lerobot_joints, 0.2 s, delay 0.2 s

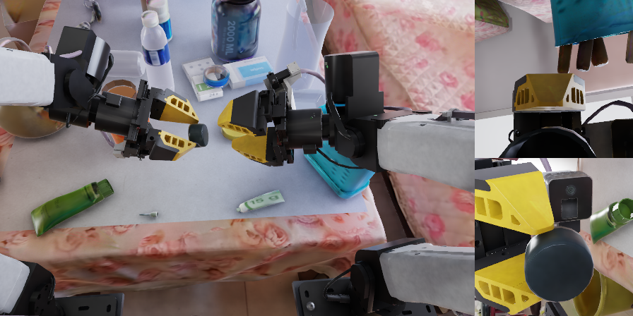R joints 10 68 25 5 -61 44, 231 -43 211, 21 93 -30, 11 -32 -94, 67. L joints -12 89 45 -25 70 -99, 242 25 200, -7 -94 -33, 97 -15 21, 38. Camera -91 -1 608, 57 -9 -82, -8 -100 6
{"right_j1.pos": 9.9, "right_j2.pos": 68.4, "right_j3.pos": 24.7, "right_j4.pos": 4.9, "right_j5.pos": -61.0, "right_j6.pos": 44.4, "right_grip.pos": 71, "left_j1.pos": -12.4, "left_j2.pos": 88.7, "left_j3.pos": 44.9, "left_j4.pos": -25.3, "left_j5.pos": 69.8, "left_j6.pos": -99.4, "left_grip.pos": 40}

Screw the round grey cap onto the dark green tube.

{"right_j1.pos": 10.5, "right_j2.pos": 68.6, "right_j3.pos": 24.1, "right_j4.pos": 6.1, "right_j5.pos": -63.7, "right_j6.pos": 47.3, "right_grip.pos": 70, "left_j1.pos": -11.8, "left_j2.pos": 89.0, "left_j3.pos": 43.4, "left_j4.pos": -26.0, "left_j5.pos": 72.6, "left_j6.pos": -101.6, "left_grip.pos": 30}
